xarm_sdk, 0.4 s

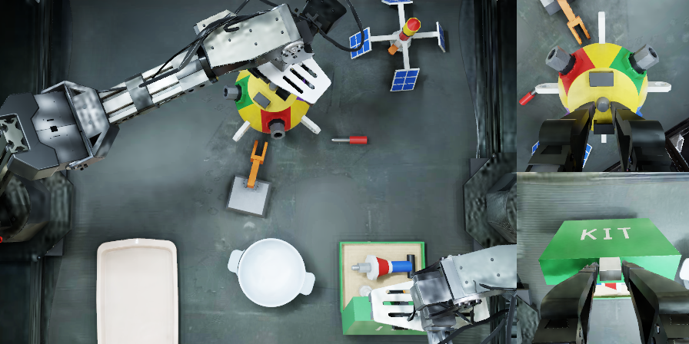R -165 -217 168, -41 -1 -91, 0 100 -1, 22. L 201 -14 149, 0 1 -100, 65 76 0, 16. Camera -2 2 907, 8 1 -100, 0 -100 -1
right.set_servo_cartesian([-165.0, -217.1, 168.0, -179.2, -23.9, 179.7])
right.set_gripper_position(316)
left.set_servo_cartesian([200.8, -13.7, 149.3, 179.7, -0.4, 139.5])
left.set_gripper_position(229)

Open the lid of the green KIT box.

right.set_servo_cartesian([-237.7, -213.6, 167.5, -180.8, 1.1, 181.3])
right.set_gripper_position(279)
left.set_servo_cartesian([205.0, -12.7, 141.3, 179.6, -0.5, 165.3])
left.set_gripper_position(196)
